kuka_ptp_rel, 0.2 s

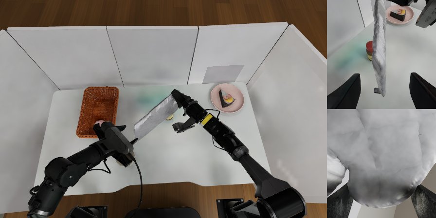R joints 18 90 -54 -38 -39 -85, 418 -61 377, 76 65 2, -31 34 88, 59. L joints -27 59 -61 -23 45 35, 260 114 390, 56 -58 -59, -75 -66 -7, 56. Camera 66 9 1006, 42 -3 -91, -4 -100 1

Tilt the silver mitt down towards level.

R: PTP_REL {A1 0.02, A2 0.19, A3 0.04, A4 0.16, A5 -0.05, A6 0.01}
R: GRIP(36.9)
L: GRIP(54.6)
